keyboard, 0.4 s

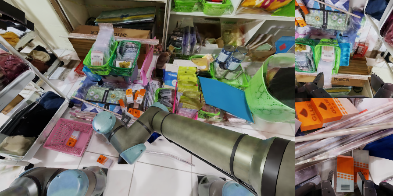R -128 684 171, 10 99 11, 84 -2 -54, 45. L -415 199 392, 3 84 55, -100 0 6, 87. Camera 750, -3 86 52, 100 3 0

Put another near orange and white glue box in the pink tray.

R> d2 f20 w2
